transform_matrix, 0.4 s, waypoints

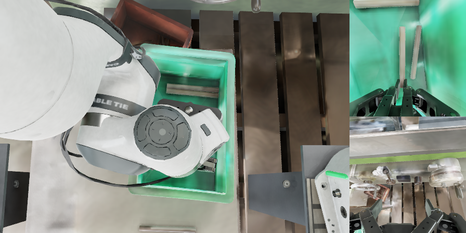R 346 -493 467, 49 2 -87, -4 -100 -4, 89. L 38 -76 40, -6 -18 -98, -22 -96 19, 12. Camera 1 -7 809, 18 -5 -98, 0 -100 5
right matrix: 0.869 -0.040 0.493 0.346 -0.057 -0.998 0.018 -0.493 0.491 -0.044 -0.870 0.467; gripper: 0.089
left matrix: 0.975 -0.216 -0.058 0.038 -0.223 -0.958 -0.182 -0.076 -0.016 0.191 -0.982 0.040; gripper: 0.012

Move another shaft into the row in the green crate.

left matrix: 0.847 -0.530 -0.037 0.076 -0.531 -0.846 -0.046 -0.056 -0.007 0.059 -0.998 0.078; gripper: 0.000
